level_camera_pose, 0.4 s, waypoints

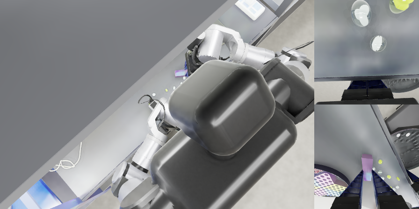R 125 1181 381, -13 99 -1, 14 1 -99, 25. L 60 1261 161, 0 100 1, 73 -1 69, 2. Camera 1209, 0 98 20, 100 0 0
R531795345487599499514501401025 L515815290500600501573499569002

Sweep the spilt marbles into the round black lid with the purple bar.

R533795335486599498516501401000 L515815290500600501573499569000
